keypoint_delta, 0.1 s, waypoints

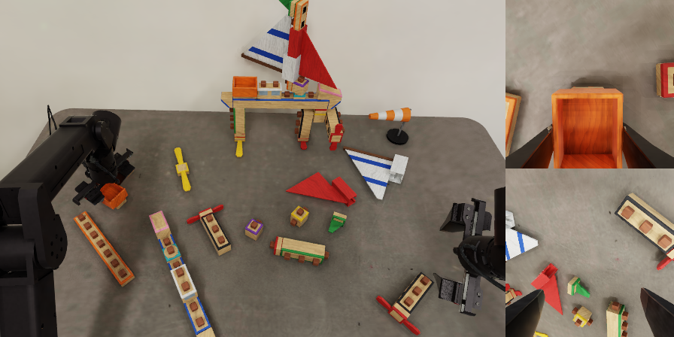R 336 533 264, -2 88 48, -26 46 -85, 75. L -346 675 493, -22 97 14, 51 -1 86, 52. Camera 716, 1 76 65, 100 -1 0

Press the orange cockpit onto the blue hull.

R500500500499498504497502497 L500480500479500465521500535
